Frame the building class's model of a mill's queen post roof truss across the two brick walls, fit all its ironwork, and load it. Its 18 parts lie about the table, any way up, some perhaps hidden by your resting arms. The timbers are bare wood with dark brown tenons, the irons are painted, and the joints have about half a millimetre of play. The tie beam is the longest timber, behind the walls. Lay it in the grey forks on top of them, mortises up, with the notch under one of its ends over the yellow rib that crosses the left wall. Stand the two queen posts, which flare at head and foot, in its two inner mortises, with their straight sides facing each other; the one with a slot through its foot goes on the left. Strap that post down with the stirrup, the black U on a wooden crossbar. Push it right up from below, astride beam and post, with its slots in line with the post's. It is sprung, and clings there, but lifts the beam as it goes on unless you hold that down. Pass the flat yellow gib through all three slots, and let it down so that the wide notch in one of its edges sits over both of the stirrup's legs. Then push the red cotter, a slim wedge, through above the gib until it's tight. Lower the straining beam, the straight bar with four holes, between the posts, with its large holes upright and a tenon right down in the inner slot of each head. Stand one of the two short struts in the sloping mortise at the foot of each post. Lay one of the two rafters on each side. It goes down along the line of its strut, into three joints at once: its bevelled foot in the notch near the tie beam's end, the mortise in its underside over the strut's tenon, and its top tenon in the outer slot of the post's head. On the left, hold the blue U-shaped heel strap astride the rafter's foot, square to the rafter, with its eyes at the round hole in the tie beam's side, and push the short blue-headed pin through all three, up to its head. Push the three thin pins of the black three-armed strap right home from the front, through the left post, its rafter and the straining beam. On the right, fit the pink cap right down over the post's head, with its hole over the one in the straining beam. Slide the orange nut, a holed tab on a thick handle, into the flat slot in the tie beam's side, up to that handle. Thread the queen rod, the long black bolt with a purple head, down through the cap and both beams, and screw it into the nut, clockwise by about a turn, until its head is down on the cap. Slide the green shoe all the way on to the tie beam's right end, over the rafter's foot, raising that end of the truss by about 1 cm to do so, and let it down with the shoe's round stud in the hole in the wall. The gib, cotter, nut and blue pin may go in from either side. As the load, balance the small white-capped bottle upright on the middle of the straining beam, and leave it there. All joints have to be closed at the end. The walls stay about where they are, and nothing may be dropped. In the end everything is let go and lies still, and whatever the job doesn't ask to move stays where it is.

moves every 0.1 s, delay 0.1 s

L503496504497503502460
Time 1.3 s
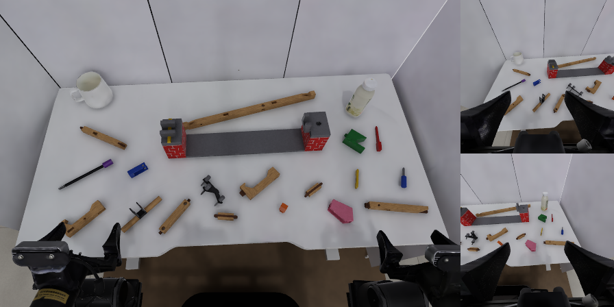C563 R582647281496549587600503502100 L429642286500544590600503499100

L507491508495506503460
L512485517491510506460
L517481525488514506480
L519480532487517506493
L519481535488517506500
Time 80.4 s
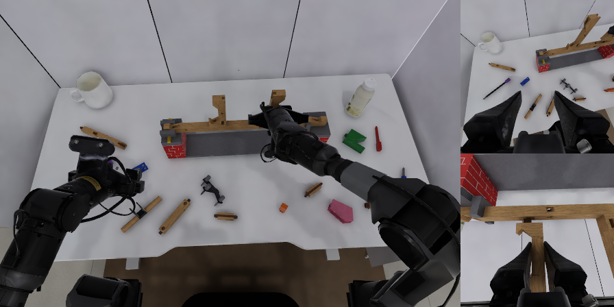C563 R526663365498562578400500497020 L440647317511577563599499483059

R497514498497499500490
R497514498497499500490
R497513499497500500490
R500500500500500500490
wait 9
R500499500
R500496500
R500495500
R500493500
R498491500499500501490
R495489500497500501490
R496491500
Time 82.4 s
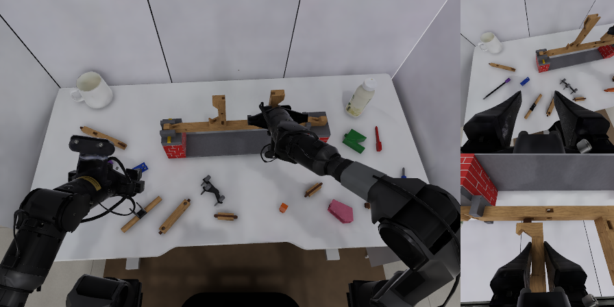C563 R525664365497564577400501495020 L440647317511577563599499483059

R498493501
R501494502
R502496502
R502495502
R502495501
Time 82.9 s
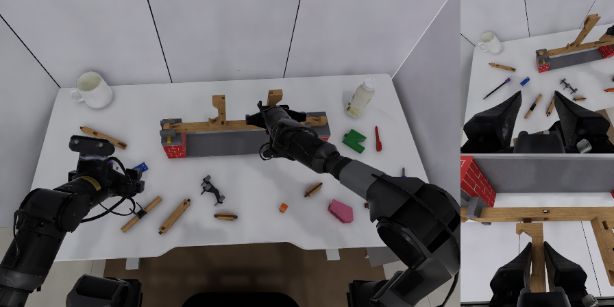C563 R524664365496565576400500495020 L440647317511577563599499483059

R502495501
R502495501
R502495501
R503495502
R502495501
R501496501
R501496501
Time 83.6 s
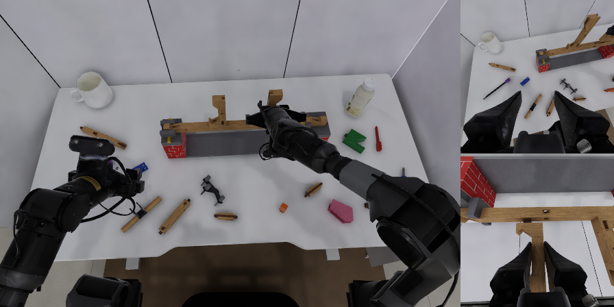C563 R524664365496565576400499495020 L440647317511577563599499483059

R501496501
R500496501
R500496501
R500497501
R500497501
R500498500
R499498500
R499498500
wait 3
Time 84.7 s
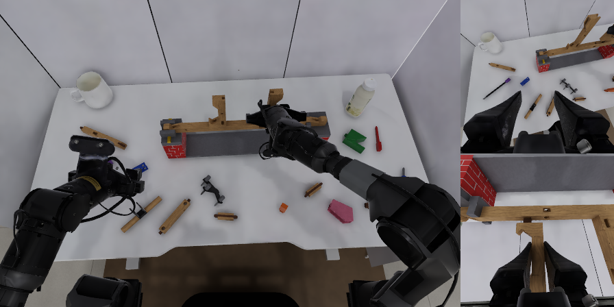C563 R524663365497565576400499496020 L440647317511577563599499483059

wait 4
R500501499
R499503499
R499504499
R500505499
R500507497
R501509496
R501510496
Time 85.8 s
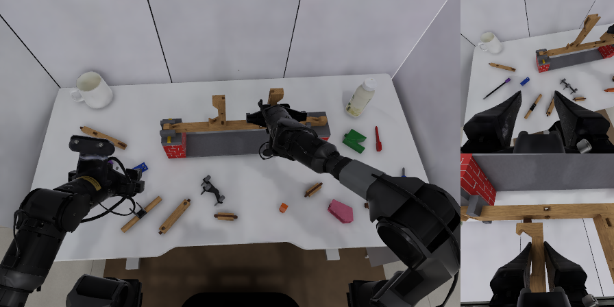C563 R525663365497564577400499497020 L440647317511577563599499483059

R500510497
R499511499
R499513500
R500514499
R500516498
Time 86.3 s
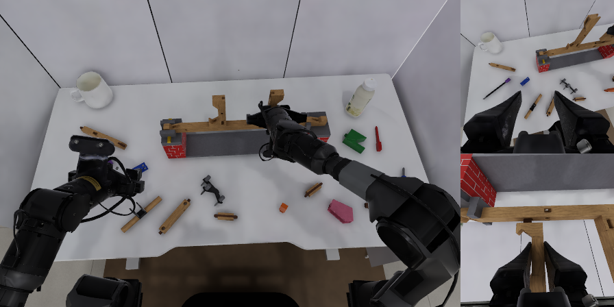C563 R525664365497563577400499497020 L440647317511577563599499483059

R500515498
R500500500500500500490
hold
hold
hold
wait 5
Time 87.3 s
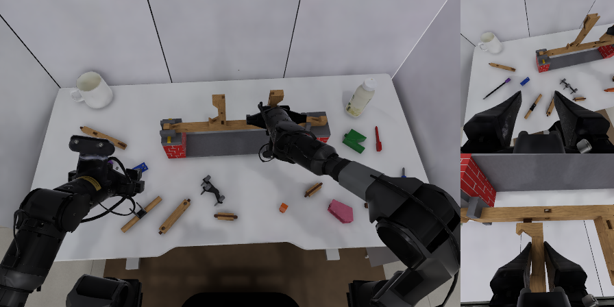C563 R525664365497563578400499497020 L440647317511577563599499483059

hold
R499503499499499500490
R498504498497499500490
R498505498
R499506498
R500506498
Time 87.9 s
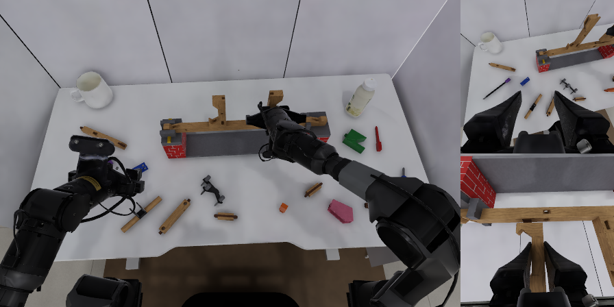C563 R524664365497564577400499496020 L440647317511577563599499483059

R500507498
R500509500
R500510502
R500512501
R500513499
R501511498498500499490
R501511498
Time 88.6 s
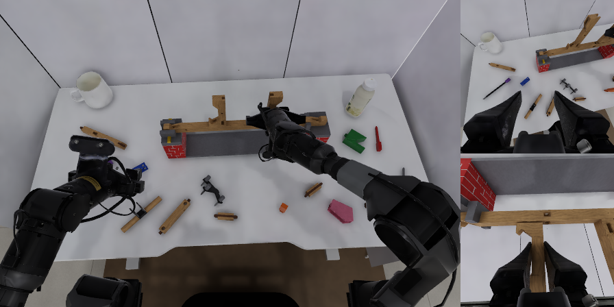C563 R524666365497565576400499497020 L440647317511577563599499483059

R501509498
R501509498
R501509498
R501509498
R501508498
R501508498
R500507499
R501507499
R501507499
R501507499
R501507499
R501507499
R501507499
R501506499
R500501499500500500514
R499497500500500500513
R499498500500500500510
R499491501
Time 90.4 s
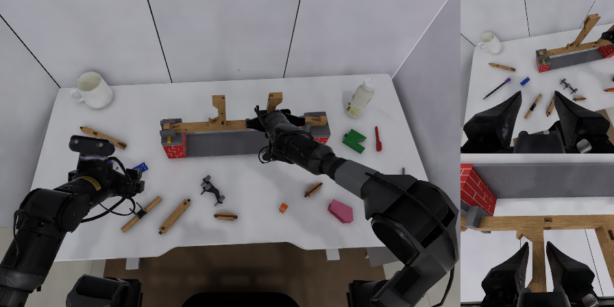C563 R524669365497566575400500496032 L440647317511577563599499483059

R499486498
R499484495
R500484495
R500484497
R498484499503500502500
